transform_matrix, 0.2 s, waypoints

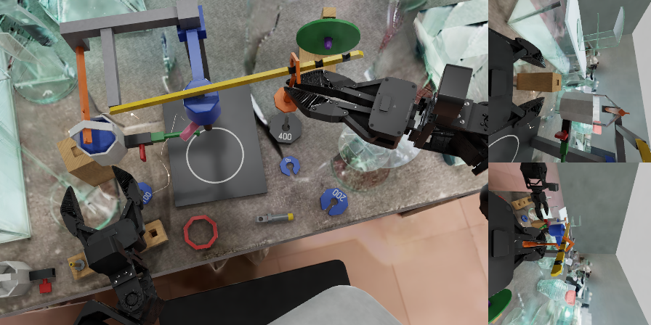R 435 -110 341, 55 82 -18, 83 -55 0, 6. L 428 245 135, 95 24 -21, 24 -97 0, 78. Camera 200 16 977, 22 -5 -97, -23 -97 0
right matrix: 0.098 0.832 0.546 0.435 0.148 -0.555 0.819 -0.110 0.984 0.001 -0.177 0.341; gripper: 0.006
left matrix: 0.202 0.240 0.950 0.428 0.046 -0.971 0.236 0.245 0.978 -0.004 -0.207 0.135; gripper: 0.078

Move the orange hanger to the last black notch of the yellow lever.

right matrix: 0.096 0.829 0.551 0.434 0.151 -0.559 0.815 -0.140 0.984 0.004 -0.179 0.348; gripper: 0.000
left matrix: 0.201 0.240 0.950 0.428 0.046 -0.971 0.235 0.245 0.979 -0.004 -0.206 0.135
